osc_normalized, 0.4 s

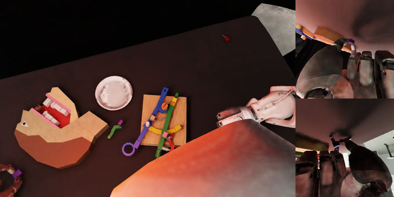R 242 -203 30, -4 35 -94, -39 -87 -30, 7, tips -46 -86 191, -46 -102 194, -28 -77 96, -8 -81 89, 9 -88 81. L 380 426 40, 30 -40 -87, 87 49 8, 12, tips -49 82 191, -48 104 192, -29 79 95, -10 81 92, 9 87 82. Camera 186 62 801, 34 -14 -93, -37 -93 0

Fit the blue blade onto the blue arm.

[-0.002, 0.002, 0.072, 0.000, 0.000, 0.000, 1.00, 0.000, 0.000, 0.000, 0.000, 0.000, 0.000, 0.000, 0.000, 0.000, 0.000, 0.000, 0.000, 0.000, 0.000, 0.000, 0.000, 0.000, 0.000, 0.000, 0.000, 0.000, 1.00, 0.000, 0.000, 0.000, 0.000, 0.000, 0.000, 0.000, 0.000, 0.000, 0.000, 0.000, 0.000, 0.000, 0.000, 0.000]
